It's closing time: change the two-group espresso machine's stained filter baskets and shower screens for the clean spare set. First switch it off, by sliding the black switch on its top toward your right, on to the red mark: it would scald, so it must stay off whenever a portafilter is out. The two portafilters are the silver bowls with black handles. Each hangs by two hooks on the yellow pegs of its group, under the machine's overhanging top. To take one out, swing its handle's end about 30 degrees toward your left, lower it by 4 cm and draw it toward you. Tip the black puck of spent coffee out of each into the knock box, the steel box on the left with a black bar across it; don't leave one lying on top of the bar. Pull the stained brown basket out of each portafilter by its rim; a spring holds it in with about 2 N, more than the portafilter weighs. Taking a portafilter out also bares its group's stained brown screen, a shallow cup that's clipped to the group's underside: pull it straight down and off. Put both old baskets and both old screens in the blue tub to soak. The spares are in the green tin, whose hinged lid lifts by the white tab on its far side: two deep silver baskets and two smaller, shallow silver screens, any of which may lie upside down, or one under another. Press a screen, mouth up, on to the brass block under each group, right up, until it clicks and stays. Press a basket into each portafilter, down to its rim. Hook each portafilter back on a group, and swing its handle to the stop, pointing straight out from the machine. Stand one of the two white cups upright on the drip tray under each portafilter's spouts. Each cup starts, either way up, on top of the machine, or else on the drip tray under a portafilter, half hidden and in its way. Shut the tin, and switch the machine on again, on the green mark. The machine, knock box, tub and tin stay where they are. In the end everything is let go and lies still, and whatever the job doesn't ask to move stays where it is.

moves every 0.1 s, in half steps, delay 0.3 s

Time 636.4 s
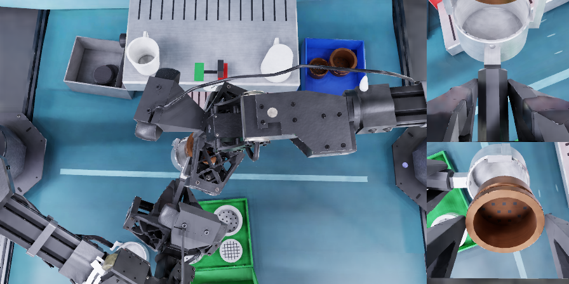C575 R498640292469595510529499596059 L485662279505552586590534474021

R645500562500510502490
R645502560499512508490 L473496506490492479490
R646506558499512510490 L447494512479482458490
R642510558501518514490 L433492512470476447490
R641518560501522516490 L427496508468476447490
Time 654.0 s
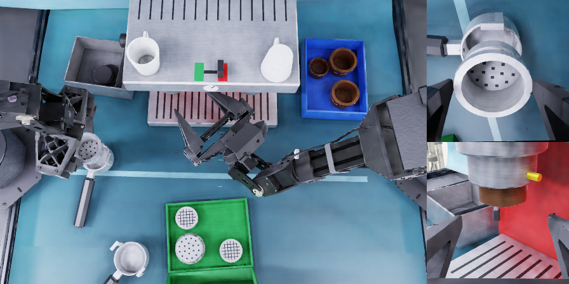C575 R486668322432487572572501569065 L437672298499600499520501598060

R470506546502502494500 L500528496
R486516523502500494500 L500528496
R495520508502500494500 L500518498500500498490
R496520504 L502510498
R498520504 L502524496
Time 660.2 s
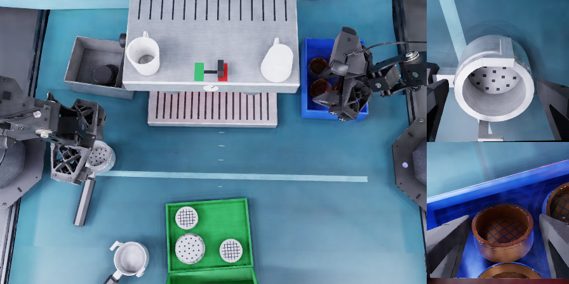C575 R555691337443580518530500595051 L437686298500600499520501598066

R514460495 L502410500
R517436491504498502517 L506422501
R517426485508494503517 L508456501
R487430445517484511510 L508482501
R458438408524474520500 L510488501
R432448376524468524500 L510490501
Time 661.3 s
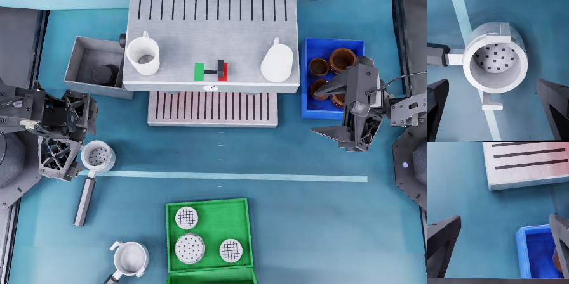C575 R544671311426566514510490599067 L437675298499600499520501598066

R416492421506512497500
R399496391509518491500
R395496385511526487500
R393498387506538480500
R395498387500548476500
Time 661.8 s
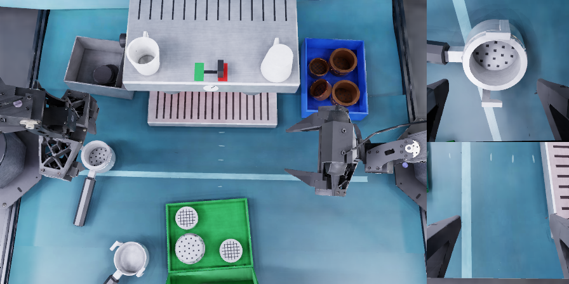C575 R531669293425564516507483598067 L437675298500600499520501598066

R400502395491552469500
R404504400483554464500
R414514421471550459500
R423520439465544457500
R425524456456534456500
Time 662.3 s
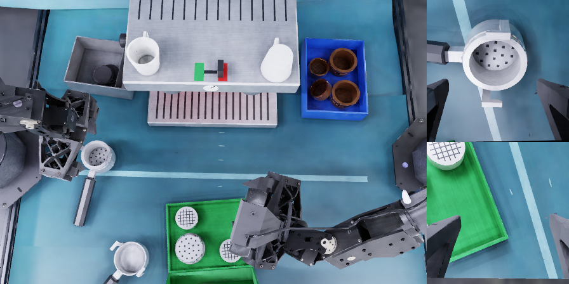C575 R507672268451578539534476591067 L437675298500600499520501598066

R424524468452528456500
R428522472445518459500
R428516470441510463500
R450498480457504480500
R473482492478502496500
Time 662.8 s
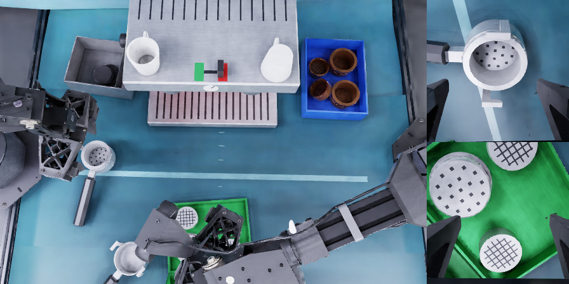C575 R494682256490597523548485586067 L437675298500600499520501598066

R482470496494500505500
R489470493497498508500
R490470495497498508500
R490468495497498508500
R490470495498500506500
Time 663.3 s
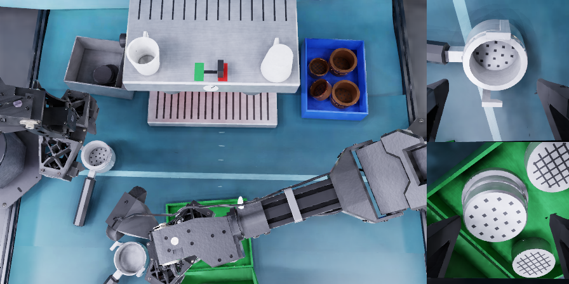C575 R488687254506600502551496586067 L437675298500600499520501598066

R492472495499500506500
R494476498
R498484500
R498490500
R500496500
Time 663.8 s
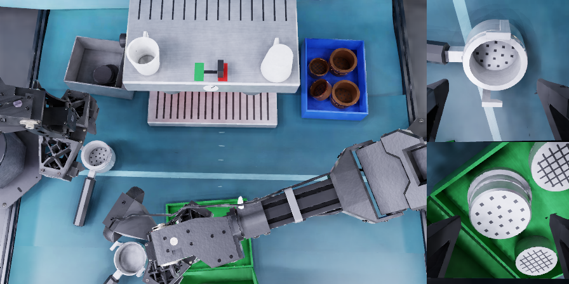C575 R487684253504600501550497586067 L437675298500600499520501598066

hold
hold
R506512497
R515522489
R517520487
R511526493
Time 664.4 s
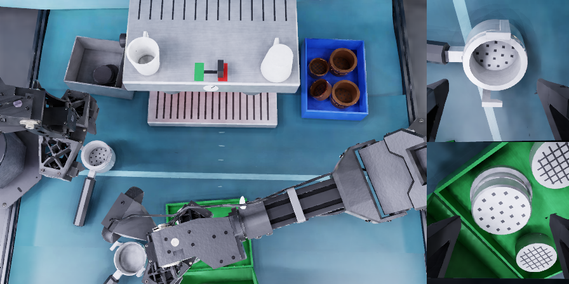C575 R486683253502600501550498586067 L437675298500600499520501598066

R506528499
R504528502
R506532502
R506534502
R507538507501502494500
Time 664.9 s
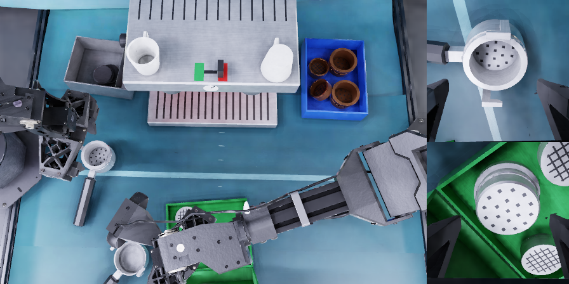C575 R487686251501600501550499587067 L437675298500600499520501598066

R510540505502502494500
R508536505501502494500
R506532504
R508532505501500494500
R508532505502500494500
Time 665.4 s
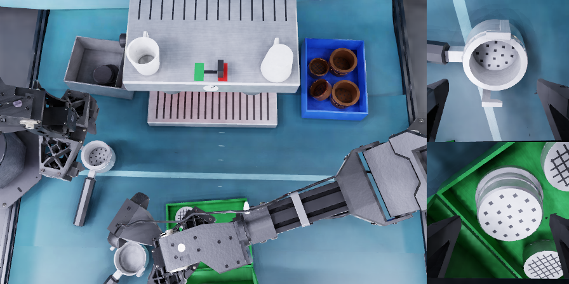C575 R487687251500600500550500587067 L437675298500600499520501598066

R508530505502500494500
R510530505503502492500
R507528507502502494500
R506518504
R504510504
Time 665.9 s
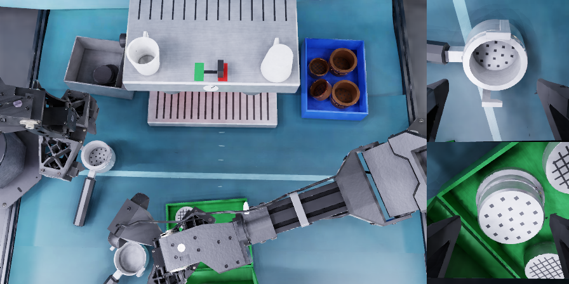C575 R487689251501600500550500587067 L437675298500600499520501598066

R502506502
hold
hold
hold
hold
